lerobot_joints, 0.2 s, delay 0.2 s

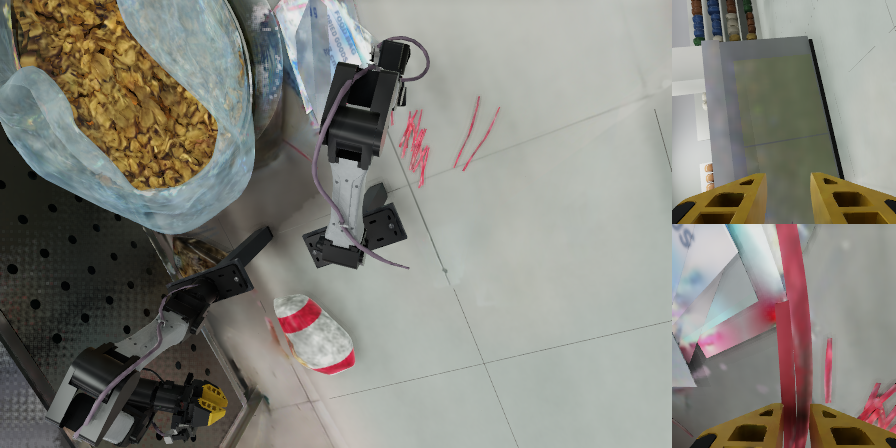R joints -34 156 60 1 -11 -11, 250 -317 115, 5 20 -98, -39 -90 -20, 10. L joints 133 79 41 -81 -75 -30, -214 183 544, -61 -76 -22, 15 16 -98, 20. Camera 256 -500 1303, -22 33 -92, -40 -89 -23
{"right_j1.pos": -33.8, "right_j2.pos": 155.6, "right_j3.pos": 60.1, "right_j4.pos": 1.1, "right_j5.pos": -10.7, "right_j6.pos": -11.0, "right_grip.pos": 11, "left_j1.pos": 133.1, "left_j2.pos": 79.5, "left_j3.pos": 40.6, "left_j4.pos": -81.4, "left_j5.pos": -74.6, "left_j6.pos": -30.2, "left_grip.pos": 22}

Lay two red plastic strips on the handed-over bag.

{"right_j1.pos": -26.5, "right_j2.pos": 156.6, "right_j3.pos": 66.4, "right_j4.pos": -2.4, "right_j5.pos": -15.5, "right_j6.pos": -3.3, "right_grip.pos": 0, "left_j1.pos": 133.1, "left_j2.pos": 79.5, "left_j3.pos": 40.6, "left_j4.pos": -81.4, "left_j5.pos": -74.6, "left_j6.pos": -30.2, "left_grip.pos": 22}
